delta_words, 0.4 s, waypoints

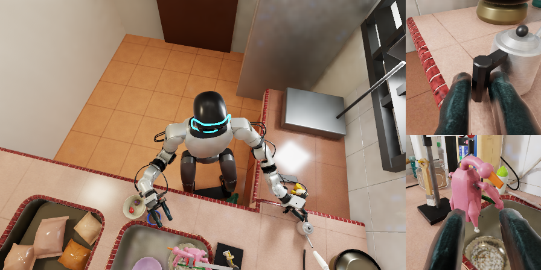R -150 859 30, 54 0 -84, -84 1 -54, 28. L 465 998 58, 71 26 -66, -68 0 -73, 14. Camera 1127, 0 90 43, 100 0 0

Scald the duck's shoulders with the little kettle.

R left 1 near 1 tipaway 0 open 1 L left 11 up 68 near 3 tipaway 0 close 14
